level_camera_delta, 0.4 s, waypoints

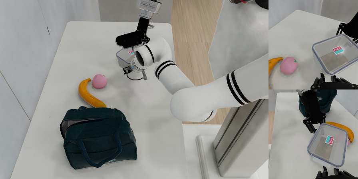R 9 700 827, -27 80 -54, -94 -11 31, 24. L -11 701 695, -17 80 58, 94 -5 35, 23. Camera 803, 0 76 65, 100 0 0

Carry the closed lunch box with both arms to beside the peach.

R498549504499500500499 L500548514501501500499
